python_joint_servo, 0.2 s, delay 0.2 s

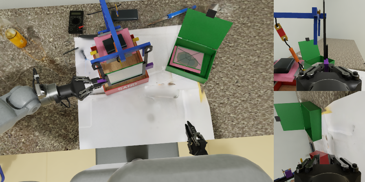R joints 35 -70 -145 130 117 -3 -23, 201 -212 116, 91 20 -36, -40 20 -90, 25. L joints 138 17 -66 -109 -70 -30 31, 376 100 240, 25 -95 -17, -96 -26 5, 11. Camera 129 1 1044, 24 -2 -97, -7 -100 0
right.servo_j([0.604, -1.214, -2.533, 2.268, 2.035, -0.049, -0.406])
right.gripper.move(0.025)
left.servo_j([2.414, 0.294, -1.160, -1.905, -1.214, -0.530, 0.535])
left.gripper.move(0.011)

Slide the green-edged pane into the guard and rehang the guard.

right.gripper.move(0.026)
left.servo_j([2.416, 0.304, -1.166, -1.890, -1.229, -0.533, 0.548])
left.gripper.move(0.000)
